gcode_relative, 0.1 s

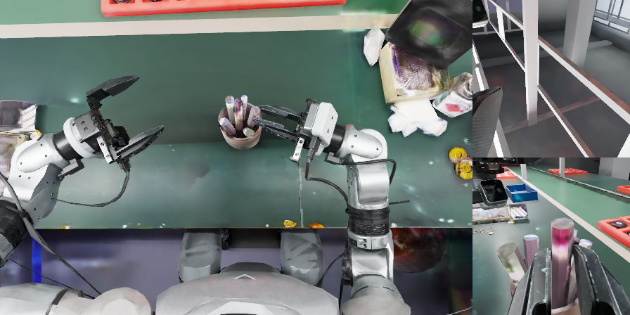R 286 -26 160, 33 94 3, 94 -33 -2, 13. L 291 143 222, 47 -88 4, 88 47 -7, 82. Camera 156 -9 701, 12 4 -99, -1 -100 -4

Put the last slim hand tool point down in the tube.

T1 G91 G1 X0.2 Y-0.1 Z0.6 A-0.3 B0.0 C0.0 S25.6
T2 G91 G1 X0.0 Y0.0 Z0.0 A0.0 B0.0 C0.0 S82.2
